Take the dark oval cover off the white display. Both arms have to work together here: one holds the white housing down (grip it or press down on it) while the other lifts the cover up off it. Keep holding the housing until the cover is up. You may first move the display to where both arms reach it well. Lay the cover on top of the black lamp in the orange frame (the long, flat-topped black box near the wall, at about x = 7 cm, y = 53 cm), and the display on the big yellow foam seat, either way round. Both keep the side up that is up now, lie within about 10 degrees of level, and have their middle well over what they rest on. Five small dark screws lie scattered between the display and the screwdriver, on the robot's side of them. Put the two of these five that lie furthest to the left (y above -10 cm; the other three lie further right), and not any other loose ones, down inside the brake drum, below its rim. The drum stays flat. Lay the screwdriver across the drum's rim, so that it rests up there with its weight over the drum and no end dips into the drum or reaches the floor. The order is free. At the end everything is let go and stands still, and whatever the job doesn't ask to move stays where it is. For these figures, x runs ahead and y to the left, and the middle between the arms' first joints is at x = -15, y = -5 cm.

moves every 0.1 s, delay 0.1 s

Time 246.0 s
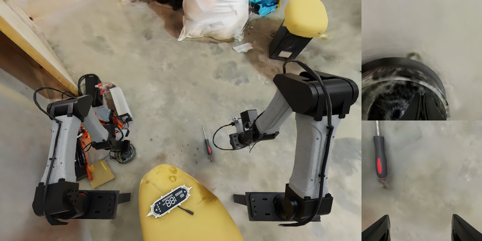C567 R571695304499599515598499518057 L422739306522596516598479494004

L503516481496500500500
L503514482496500500500
L503512482496500500500
L503512481496500500500
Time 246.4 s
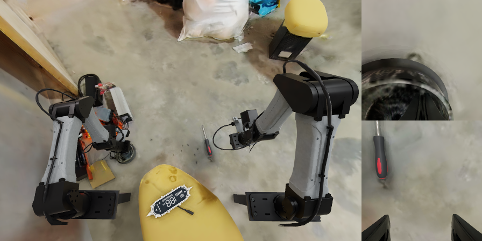C567 R571695304499599515598499518057 L422740307522596516598479494004

L503512480496500499500
L504512480495500499500
L504512480495500500500
L504512480496500500500
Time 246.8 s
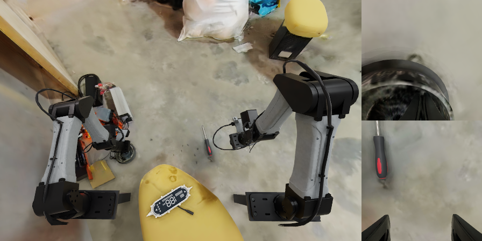C567 R571695304499599515598499518057 L422740307522596516598479494004

L504512480496500500500
L504512480496500500500
L504512480496500500500
L504512480496500500500
L504512480496500500500
L504512480496500500500
L503509483496500500500
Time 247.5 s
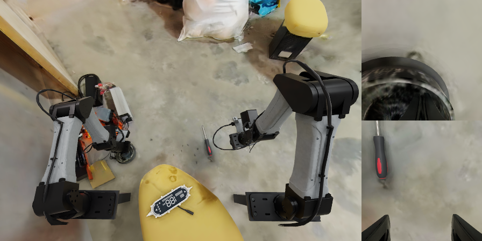C567 R571695304499599515598499518057 L423741305522596515597478494004

L501505492
hold
hold
hold
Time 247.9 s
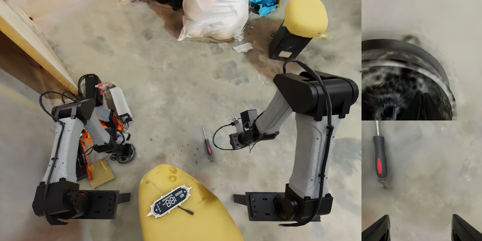C567 R571695304499599515598499518057 L423743302523597513597478495004

hold
hold
hold
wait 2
L500500499500500500514
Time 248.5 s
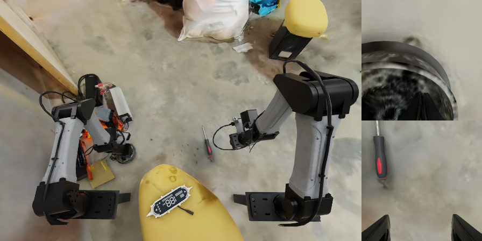C567 R571695304499599515598499518057 L423743302522597513597478495004

L500500499500500500507
hold
hold
hold
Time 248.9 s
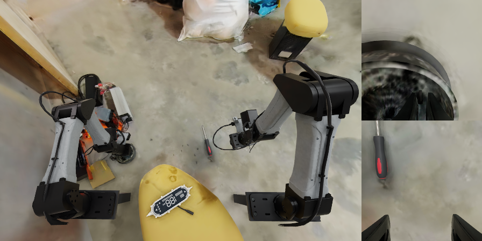C567 R571695304499599515598499518057 L423743302522597513597478495011

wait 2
L500495504501500500500
L499491510502500500500
L497477513
L495464516503500500500
L501448518503502501500
L507439522504504501500
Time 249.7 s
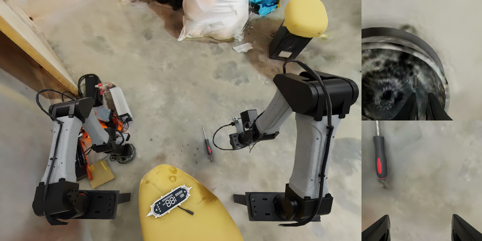C567 R571695304499599515598499518057 L423738300523597511597478495011

L521455522504507502500
L534474521505509503500
L541489514503509503500
L529491510503505502500
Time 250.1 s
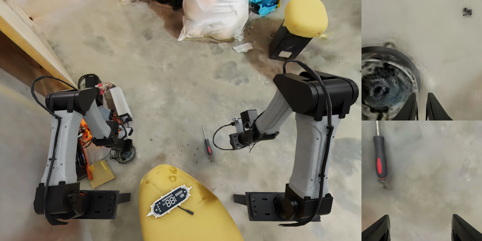C567 R571695304499599515598499518057 L431727304522597510597480485011

L528492515504504503507
L532492518505505503507
L540492519505507503500
L532492520505505502500
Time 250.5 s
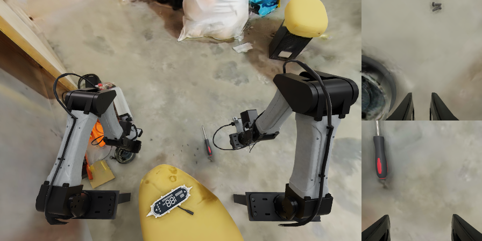C567 R571695304499599515598499518057 L442727303520598508595483475017

L532492523506504502500
L535492523505505502500
L543492524506507502500
L535491523506505501500
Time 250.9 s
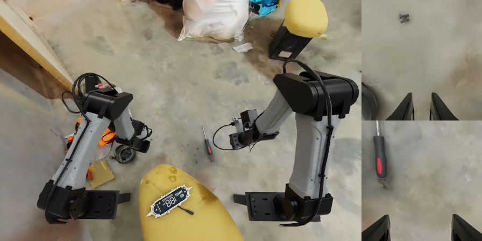C567 R571695304499599515598499518057 L452728304518598507593486466017

L535491522506505501507
L538492521505505502507
L546492523506507502500
L539491522506506501500
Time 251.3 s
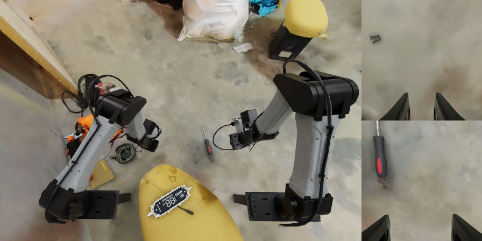C567 R571695304499599515598499518057 L463728306516598507590489457024

L537492520506506501500
L538493518505506501500
L545493519506508501500
L538494515505506501500
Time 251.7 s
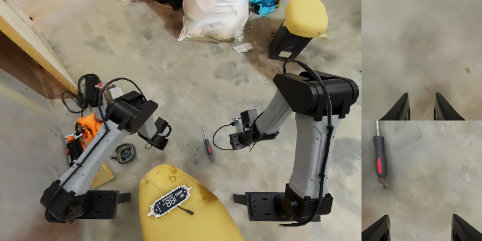C567 R571695304499599515598499518057 L475728310515599509586492449024

L535497511504506502507
L535500510503506503507
L537501510503507502500
L539504508503507501500
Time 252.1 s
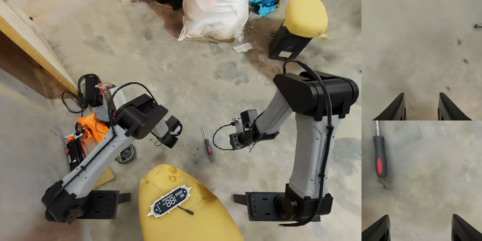C567 R571695304499599515598499518057 L487727313513599510581495441030

L537506506503506501500
L533510503503504501500
L530511501502503501500
L527513500
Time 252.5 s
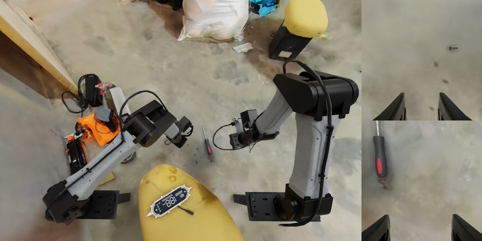C567 R571695304499599515598499518057 L499730313513599510576497435030

L525514501
L518510502
L516508501
L514507501
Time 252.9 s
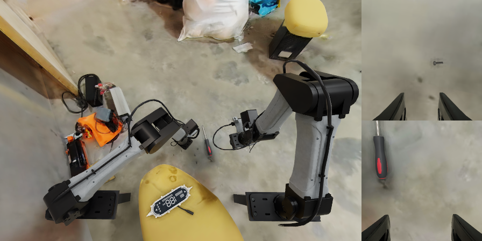C567 R571695304499599515598499518057 L506735313512599510575497434030

L515507501
L513506500
L510504501
L509503502
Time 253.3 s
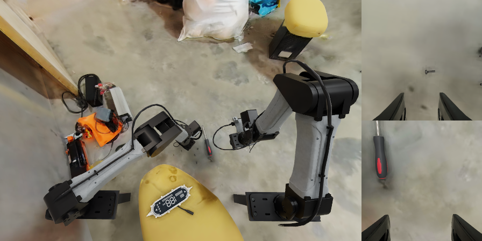C567 R571695304499599515598499518057 L509737312512599510575497434030

L510503502
L511503501
L511504500
L508503500
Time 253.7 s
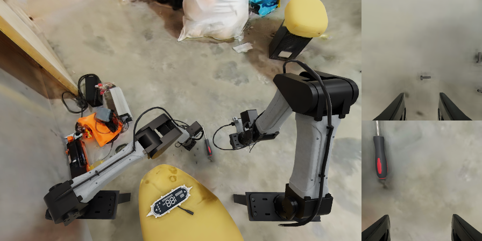C567 R571695304499599515598499518057 L511739312512599510575498434030

L506501502
L504499502
L504498503
L504498503
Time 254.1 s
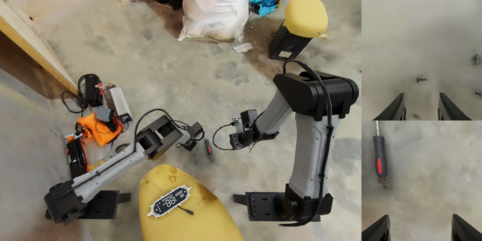C567 R571695304499599515598499518057 L512739312512599510575498434030

L504498503
L504498503
L504498503
L504499502
L504499502
L503499501
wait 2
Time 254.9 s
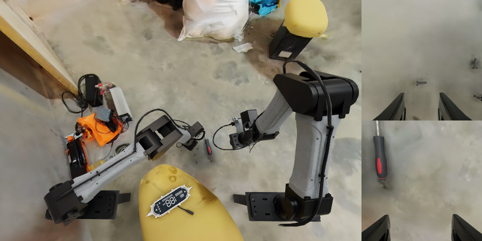C567 R571695304499599515598498518057 L512739312512599511576498435030

hold
L501506500
L501511500
L499515500
L497516499
L498513500
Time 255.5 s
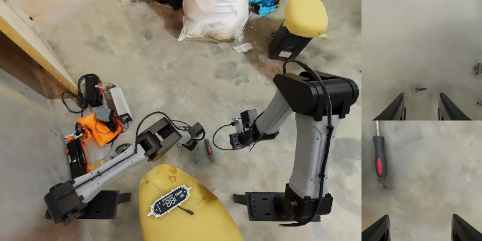C567 R571695304499599515598498518057 L513742313512599511576498435030

L500510501
L501508502
L501507502
L500505501
